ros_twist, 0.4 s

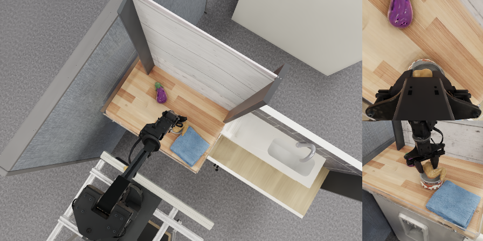R 300 20 57, 20 0 -98, 68 -71 14, 27. Camera 252 -48 828, 8 6 -99, 55 -83 0

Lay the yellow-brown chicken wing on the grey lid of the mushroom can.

twist: {linear: {x: 0.004, y: 0.003, z: -0.012}, angular: {x: 0.00, y: -0.01, z: 0.00}}
gripper: {position: 0.009}
